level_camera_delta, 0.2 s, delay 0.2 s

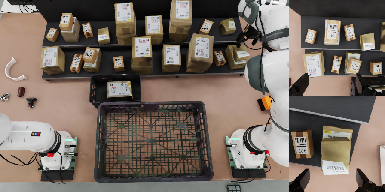R 581 845 619, 3 98 -18, 98 1 20, 89. L -469 581 672, 4 100 7, 100 -5 6, 89. Camera 1040, -1 94 34, 100 1 0

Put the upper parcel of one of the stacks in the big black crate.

R504504504501499500501
